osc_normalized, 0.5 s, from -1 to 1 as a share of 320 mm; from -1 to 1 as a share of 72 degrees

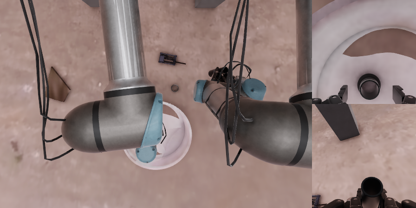R -319 -286 130, 55 8 -83, -19 -96 -22, 29. L -596 21 39, 0 0 -100, 17 -98 0, 74. Camera -247 -4 1282, -18 -1 -98, 1 -100 1

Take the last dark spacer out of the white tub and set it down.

[-0.034, 0.248, -0.061, 0.353, 0.321, -0.379, 1.00, -0.001, 0.000, 0.000, 0.005, 0.003, -0.001, 0.43]
